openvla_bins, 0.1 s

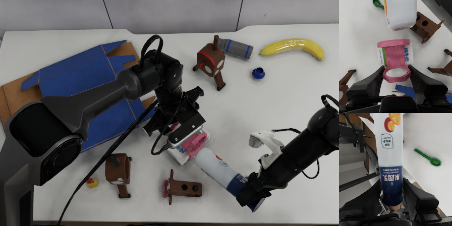R 171 178 704, -57 68 46, 60 -3 80, 49. L 24 33 811, 17 53 83, -78 59 -21, 60. Camera 851, -5 -40 -92

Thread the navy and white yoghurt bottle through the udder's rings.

128 127 128 128 128 128 18 128 128 128 128 128 128 49
